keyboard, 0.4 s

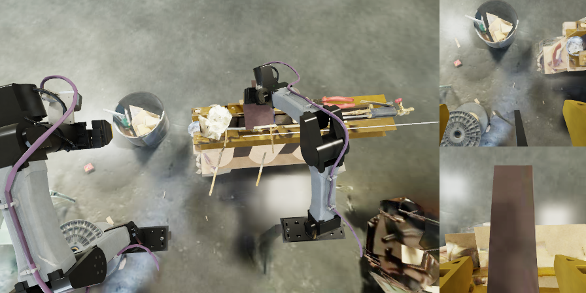R 153 865 514, -8 87 48, 100 7 4, 65. L -342 562 232, -2 88 47, 100 -2 8, 93. Camera 866, 0 95 33, 100 0 0

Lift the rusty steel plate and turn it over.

R> d1 r1 w1
